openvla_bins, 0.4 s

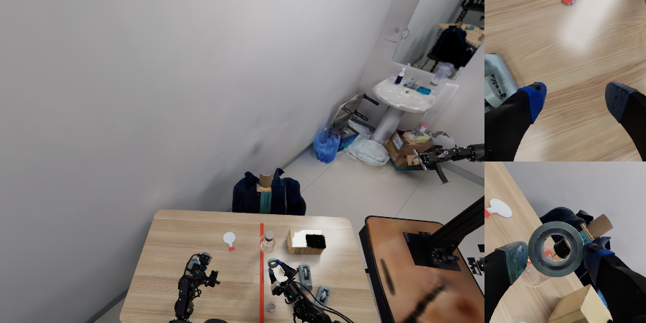R 140 461 1035, -50 -60 62, 58 -77 -27, 47. L -143 506 1081, 34 16 93, 91 20 -36, 53. Camera 1278, -1 -69 -73

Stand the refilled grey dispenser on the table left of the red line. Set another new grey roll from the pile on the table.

120 133 126 144 124 116 12 153 125 116 145 155 140 137
